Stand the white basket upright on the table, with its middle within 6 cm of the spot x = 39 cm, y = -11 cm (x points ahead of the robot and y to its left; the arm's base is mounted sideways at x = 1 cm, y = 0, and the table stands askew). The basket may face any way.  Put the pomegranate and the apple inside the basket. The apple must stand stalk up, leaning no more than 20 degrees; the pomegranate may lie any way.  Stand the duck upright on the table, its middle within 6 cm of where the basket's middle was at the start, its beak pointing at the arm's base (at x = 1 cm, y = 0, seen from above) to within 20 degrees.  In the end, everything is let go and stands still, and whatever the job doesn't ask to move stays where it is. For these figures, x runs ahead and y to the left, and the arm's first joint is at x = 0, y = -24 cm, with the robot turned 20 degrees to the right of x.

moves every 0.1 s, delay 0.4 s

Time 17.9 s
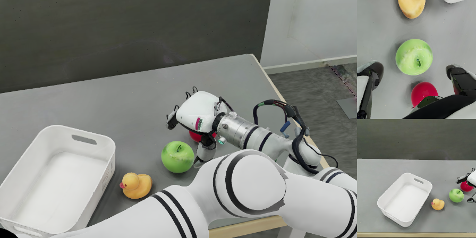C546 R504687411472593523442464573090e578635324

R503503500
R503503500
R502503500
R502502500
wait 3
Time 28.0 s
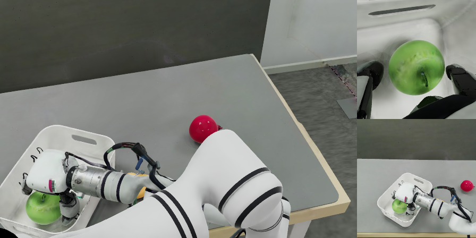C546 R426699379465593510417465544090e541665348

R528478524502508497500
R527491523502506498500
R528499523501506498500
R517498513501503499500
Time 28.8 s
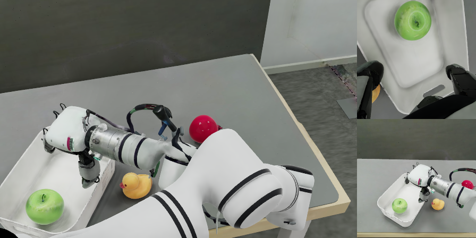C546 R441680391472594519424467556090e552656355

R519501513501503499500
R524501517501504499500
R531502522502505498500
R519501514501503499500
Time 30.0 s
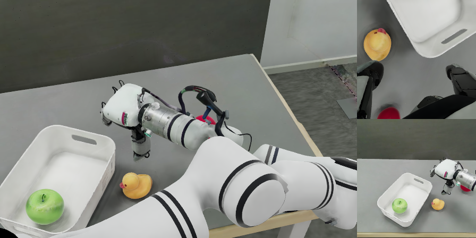C546 R470681411481595526433468567090e569643348

R520503511500503498500
R526503513501504498500
R533504517501505498500
R520503510500503499500
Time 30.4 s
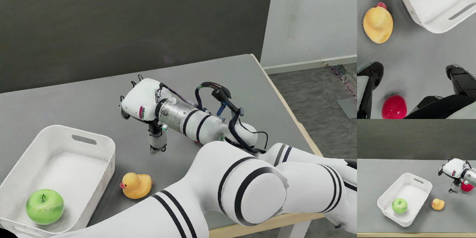C546 R480682416484595528436469570090e573640344

R520503509500503499500
R526503511501504499500
R535506515501506499500
R521504509500503499500
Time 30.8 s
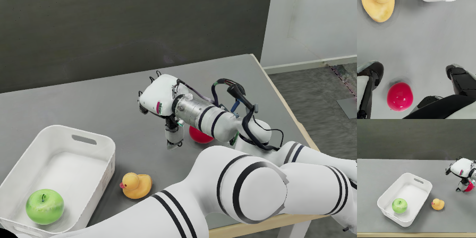C546 R490683422488595529439470574090e575637341

R521504509500503499500
R524503510501503499500
R528505511500505498500
R522504508500503499500
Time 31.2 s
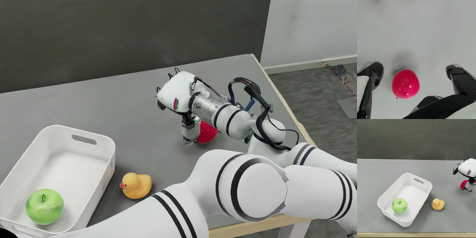C546 R500685426492595531443470577090e576636338

R517503506500502499500
R514503505
R511502504500502500500
R509501503
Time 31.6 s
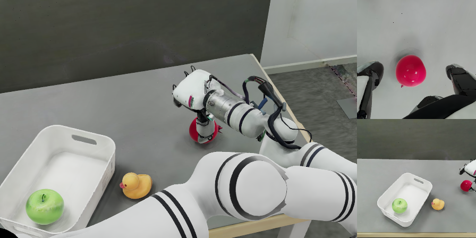C546 R510687430495595532446470579090e577635336

R507501502
R507501502500501499500
R506501502
R506501503500501500500
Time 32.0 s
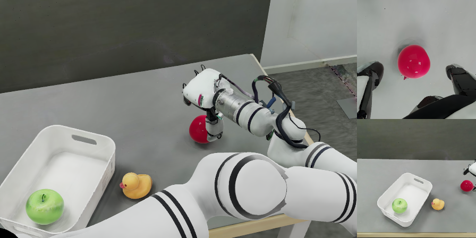C546 R514687432496595532448471580090e577635335

R505501502
R502500501
hold
hold
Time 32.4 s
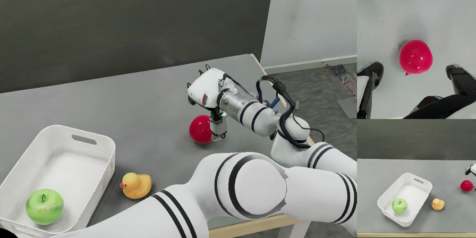C546 R517688433497595532449471581090e577635334

hold
R499512504
R499524509
R500519506
R499516505
R498516506
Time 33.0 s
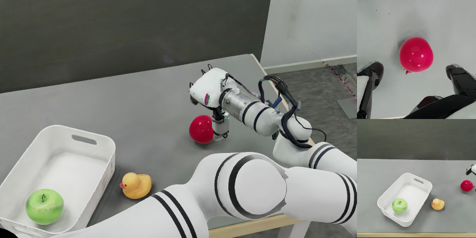C546 R518689434497595533449471581090e577636335

R499519505
R499511503
R499509502
R499509503
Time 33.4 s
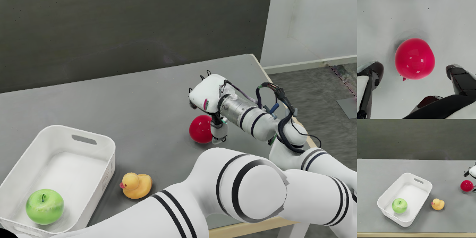C546 R518697437497595532449471581090e574641337

R499509503
R499508502
R499507502
R500508502
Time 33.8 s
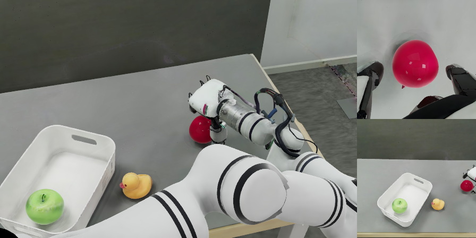C546 R518702438497595532449471581090e571645338

R500508502
R499505501
R499502500
hold
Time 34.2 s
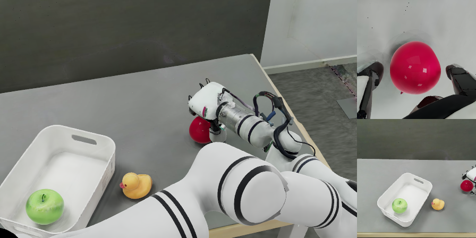C546 R518704439497595532449471581090e570647338

hold
hold
R499500500500500499460
R499500500500500499460
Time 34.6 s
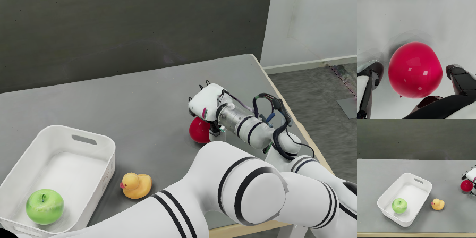C546 R518706439497595532449471581090e569648339

R499499500501500500460
R499499500501500500460
R499499500500500500460
R500499500500500500460
R496488499
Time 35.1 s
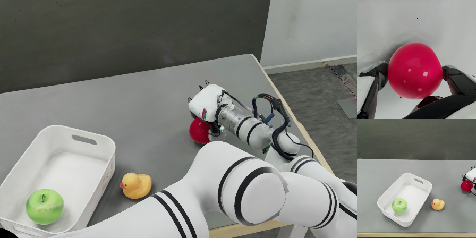C546 R518706439498595532449471581072e569648339

R492477498
R489465497
R489462496
R489465497
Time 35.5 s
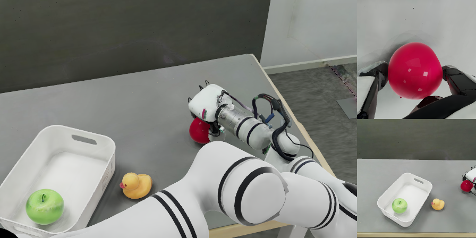C546 R517705439498595532450471581072e570646339

R490469497
R495483498
R498494499
hold
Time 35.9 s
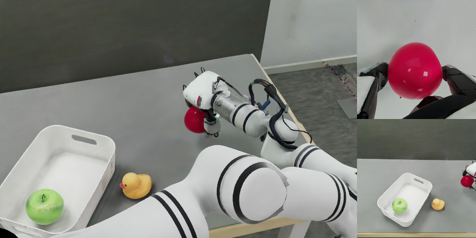C546 R513691438497595532449471581072e574640340

hold
hold
hold
hold
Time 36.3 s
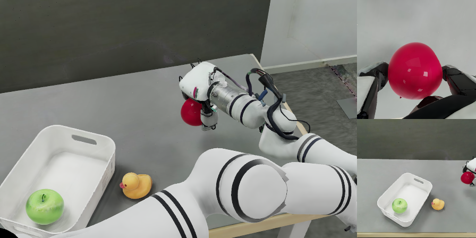C546 R512687437498595533449471581072e576636341

hold
R486496496
R472492493
R473492493
R475493494
R471493493
R464490491500498500490
R476493494
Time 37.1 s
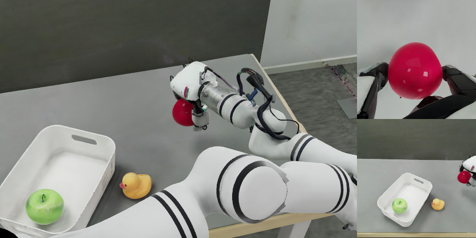C546 R504684435497595532449471581072e574637344

R477494494
R471495492
R464492489
R476495492
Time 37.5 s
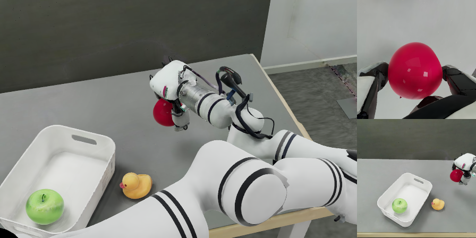C546 R493681432497595532448471581072e571639349

R476496492500499500490
R471497490
R463495486
R475496491
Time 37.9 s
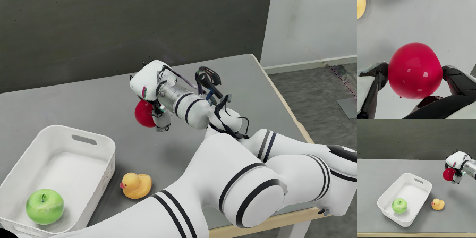C546 R481679429497595532448471581072e565644355

R476498491500499501490
R471499489
R464498485
R476497490
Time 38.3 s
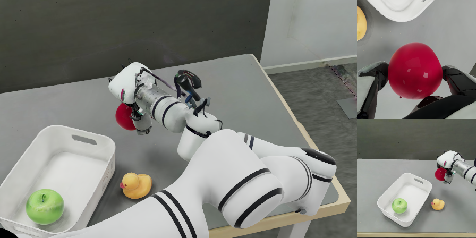C546 R470678425497595532448471580072e555651359

R477499490
R472501488501499499490
R464502484
R478501490
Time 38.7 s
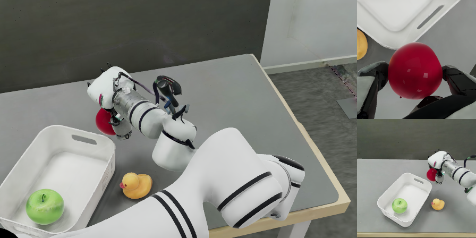C546 R459677420496595532447471580072e543658360

R479507490
R475513489
R471515485
R478522489
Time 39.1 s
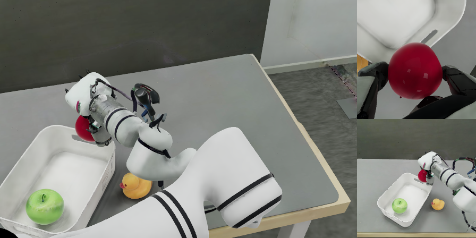C546 R448678415496595532446471579072e531663359

R483529493500499500490
R490526495
R495523497
R497523499
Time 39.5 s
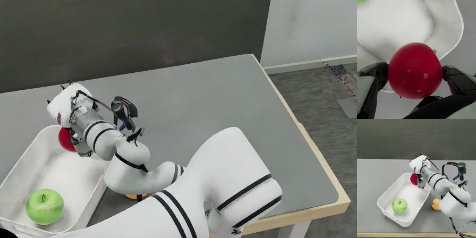C546 R439683411496594532447470579072e524667354

R499524499
R499514500
R499511500
R499511500
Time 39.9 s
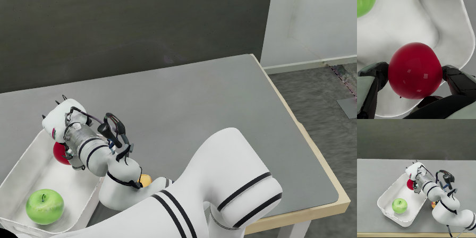C546 R436694409496595532446471579072e523669349

R500512500
R499509500
R499508500
R500508500
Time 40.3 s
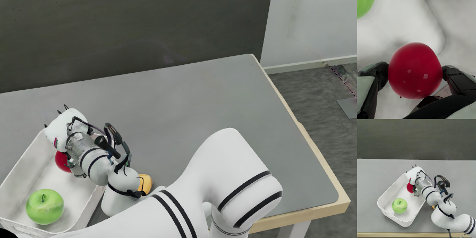C546 R436700409496595532446471579072e523670346

R500508500
R499507500
R499504500
hold
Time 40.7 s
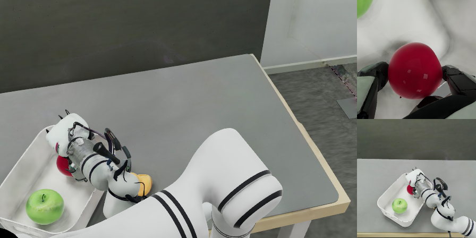C546 R436703409496595532446471579072e524671344

hold
hold
R500500500500500500526
R500500500500500500526
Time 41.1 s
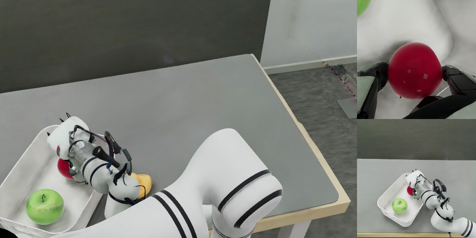C546 R436705409496595532446471579072e524671343

R500500500500500500523
R499500499500500500513
R499500499500500500509
R500501500500500500506
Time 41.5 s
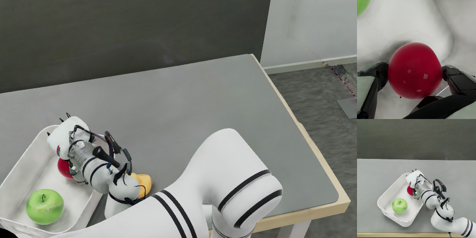C546 R436705410496595532446471579080e524671343

R501501500500500500505
R500501500500500500505
R500500500500500500505
R501486496
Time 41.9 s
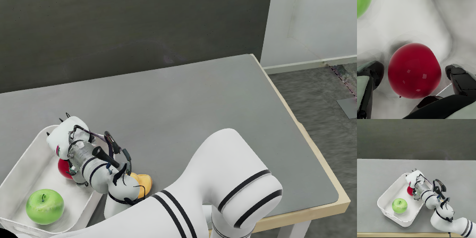C546 R436705409496595532446471579089e523671343

R501472491
R499459490500505501500
R499455492500509500500
R504457492499514501500
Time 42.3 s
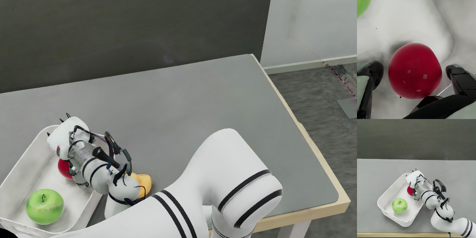C546 R437704409497595532446471579090e522671343

R511462492499517501500
R523476489499517500500
R529484486500516500500
R526493488500512499500
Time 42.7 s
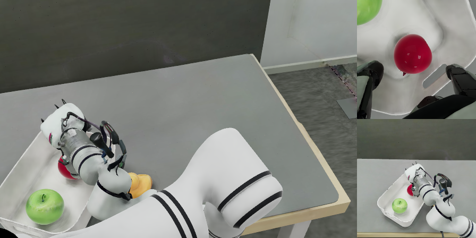C546 R437687406501594533455471585090e515671341

R524499487500511499500
R529504485500514499500
R524505487499512499500
R522509489499510499500
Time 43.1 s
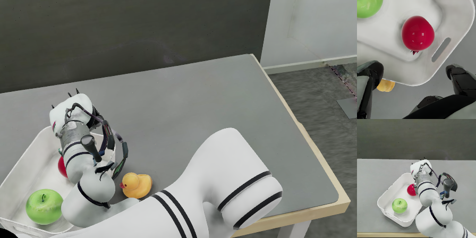C546 R447679402508594532475471592090e505672334

R521513489500510500500
R521515489500510498500
R514511492500507498500
R511509494500506499500
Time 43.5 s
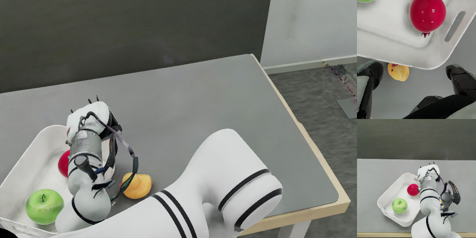C546 R457681397513595529490472595090e505672326

R510508494500505499500
R509507495499504499500
R506505496499503500500
R506505496500503500500
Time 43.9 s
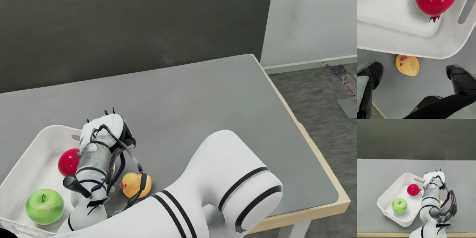C546 R464686394518594528501472596090e506672322

R506505496500503499500
R506505496500503499500
R505504497
R504503498500502500500
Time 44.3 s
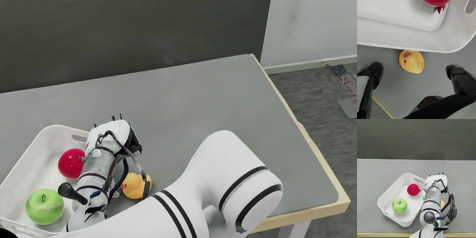C546 R467688392519595526506472596090e507672320

R501501499
hold
hold
hold
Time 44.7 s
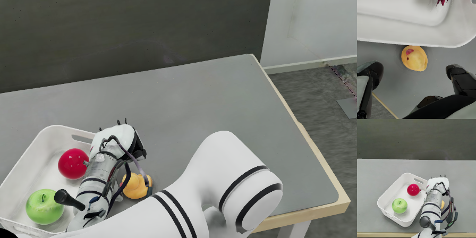C546 R469690391520595526509472596090e508672319

hold
R502511503500500500477
R504519505500500500477
R507522505499500498483
R504513503500499499494
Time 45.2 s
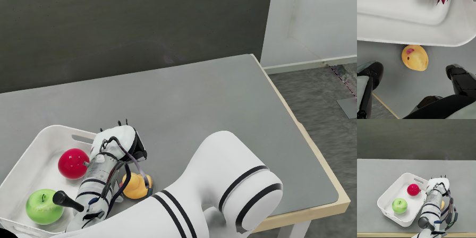C546 R469690391521595525510472596090e508672319

R503511503
R503511503
R504511502
R503509502
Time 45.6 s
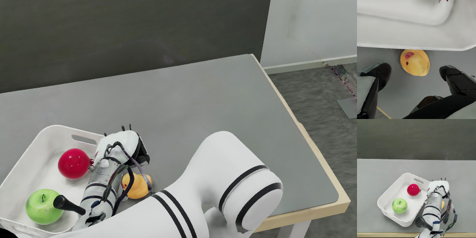C546 R470696393520595525510472596070e511673320

R502508502
R502508502
R503508502
R502507502
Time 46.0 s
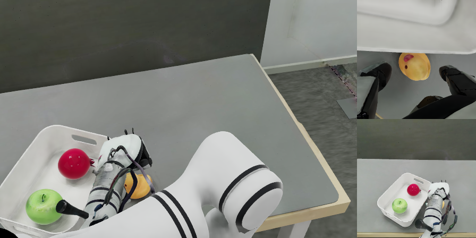C546 R471700394520595526510472595070e514673320

R501504501
hold
hold
hold
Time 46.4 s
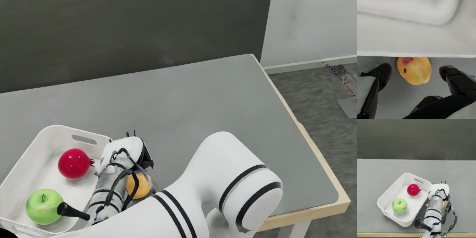C546 R471703394520595526510472595070e515673320

R501501500499500499460
R501501500499500499460
R500500500500500500460
R499499500500500501460
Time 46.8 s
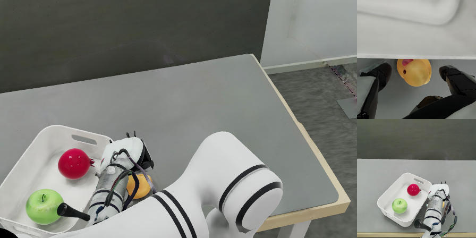C546 R471703395520594526510472595070e515673320

R499499500500500500472
R499499500500500500475
R499499500500500500475
R500499500501500500475
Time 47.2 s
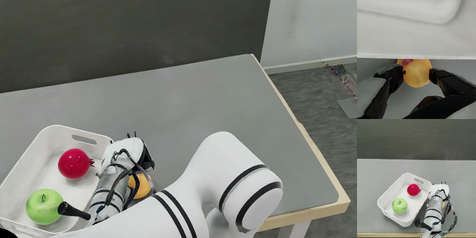C546 R472704394521595525510473596029e515673320

R500490500
R500482500
R498477500
R498477500
R498485500
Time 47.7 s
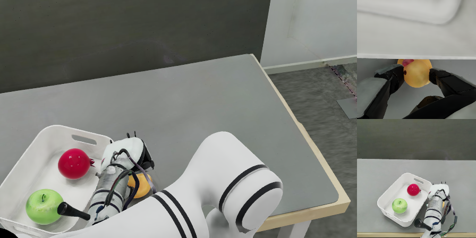C546 R472703394522594525509472596029e514673320

R499494500
hold
hold
hold
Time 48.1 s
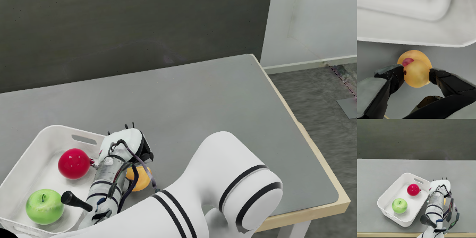C546 R472695394521594526509472596029e513673320

R501501514500492500490
R502502528500484500490
R504502535500481501490
R502502534500480501490
R501502533500480500490
R500502533500480500490
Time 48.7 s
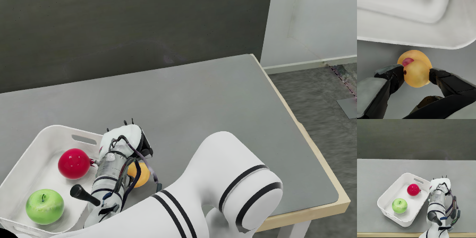C546 R472695400519594527499472596029e519673324

R496500533500480501490
R495500533501480500490
R492500532501480500490
R491500531500480500490
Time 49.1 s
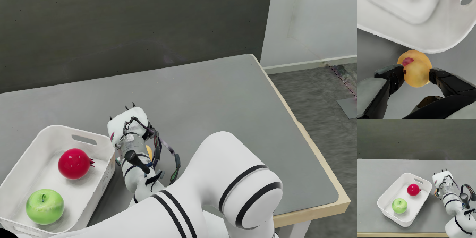C546 R473697413510595531472473592029e538669338

R488498531500480500490
R486498530500480500490
R482499528500480500490
R481499528500480500490
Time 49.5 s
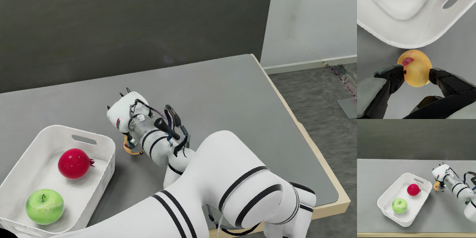C546 R469697426500595533447472580029e551658352

R482499526500481500490
R485499522500484500490
R488500518500487500490
R491505511500492500490
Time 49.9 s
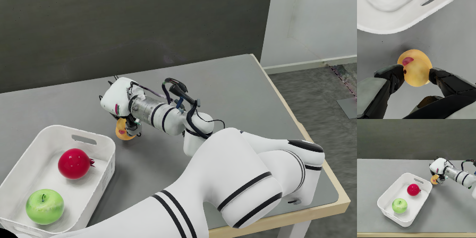C546 R462697437491595531427472562028e553646366

R495510506500495500490
R497512503500497500490
R498509503500498500490
R497506503500498500490
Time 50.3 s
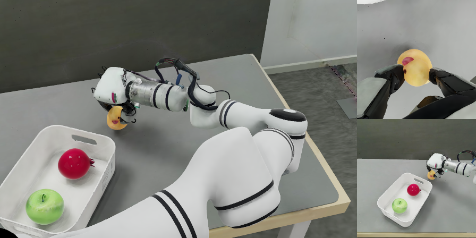C546 R457697445485594529417472548028e547641375

R497505503
R498506503500498500490
R498507502
R499504502
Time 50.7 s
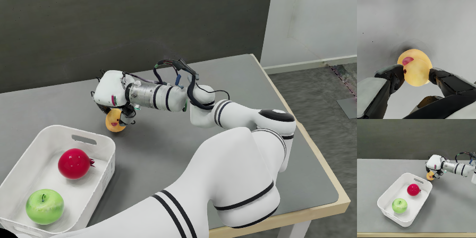C546 R456701446484595528415472545028e542642376

hold
hold
hold
hold
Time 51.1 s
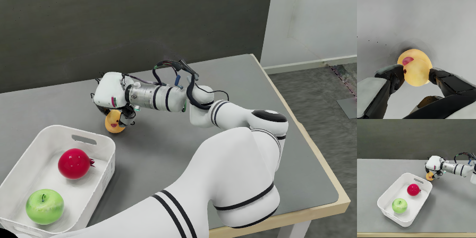C546 R455703446484595528415472544028e540643377

R500500500501499500540
R500500500501499500540
R500500500500500500539
R500501500499500500524
R500501500499500500515
R500501499500500500509
